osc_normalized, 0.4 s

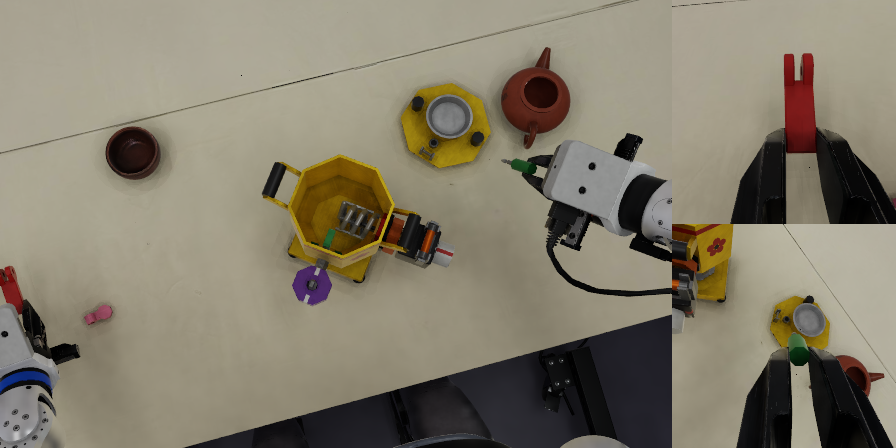R 285 -195 187, 59 49 -65, 79 -54 31, 10. L 288 360 52, 82 19 -54, 14 -98 -14, 15. Camera 139 34 833, 21 -5 -98, -22 -97 0

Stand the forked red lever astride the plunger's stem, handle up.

[-0.156, 0.326, 0.071, -0.053, -0.625, 0.407, 1.00, -0.049, -0.156, 0.195, 0.633, -0.114, -0.502, 1.00]
